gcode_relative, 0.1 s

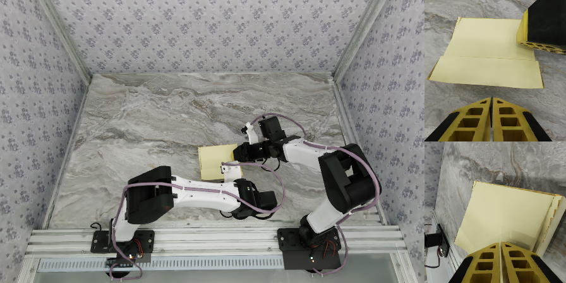R 277 -70 69, 13 76 -63, 34 -64 -69, 0. L 172 -42 80, 72 13 -69, 17 -99 -1, 0. Camera -186 15 942, 52 -1 -86, -1 -100 0

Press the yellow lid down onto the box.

T1 G91 G1 X0.4 Y1.0 Z-1.9 A-0.5 B-0.2 C-0.3 S0.0
